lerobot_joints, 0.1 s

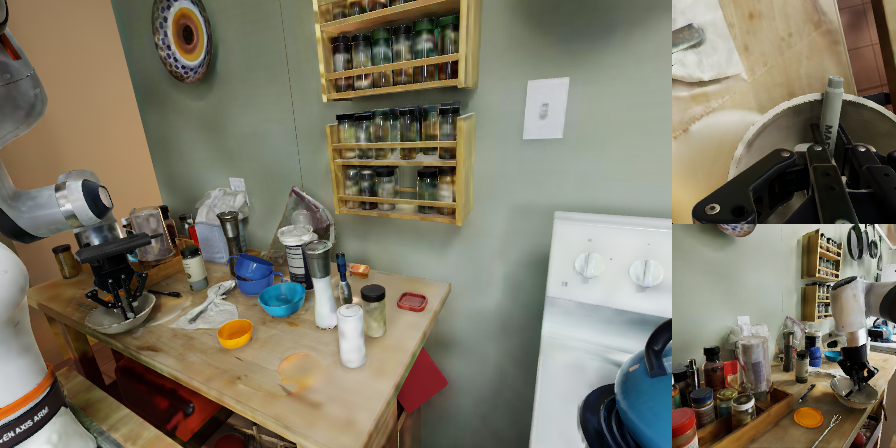R joints 4 1 39 -154 -16 139 -21, 262 214 45, -7 -31 -95, -98 21 0, 11. Camera -53 -612 467, 78 54 -32, 54 -84 -9
{"j1.pos": 4.4, "j2.pos": 0.7, "j3.pos": 39.4, "j4.pos": -154.0, "j5.pos": -15.8, "j6.pos": 138.8, "j7.pos": -21.4, "grip.pos": 13}

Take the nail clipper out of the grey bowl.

{"j1.pos": 5.6, "j2.pos": -7.8, "j3.pos": 39.9, "j4.pos": -153.8, "j5.pos": -6.2, "j6.pos": 132.7, "j7.pos": -29.2, "grip.pos": 0}
